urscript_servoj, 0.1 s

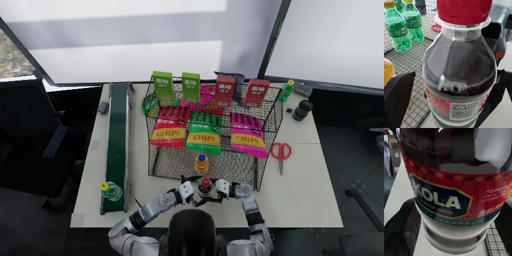R joints -17 -31 13 6 20 1 69, 243 -36 116, 12 97 -21, 99 -13 -1, 61. L joints -22 42 -36 -33 -41 26 -11, 239 -39 165, 41 -88 -25, -91 -42 1, 83. Camera -4 -15 1108, 48 3 -88, 2 -100 -2
servoj([-0.3030, -0.5424, 0.2299, 0.1005, 0.3526, 0.0127, 1.2056]) # right
rq_move(69) # right
servoj([-0.3833, 0.7414, -0.6303, -0.5719, -0.7081, 0.4556, -0.1944]) # left
rq_move(2) # left

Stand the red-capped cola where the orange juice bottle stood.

rq_move(191) # right
servoj([-0.4196, 0.7045, -0.6559, -0.5519, -0.6932, 0.4854, -0.1704]) # left
rq_move(0) # left
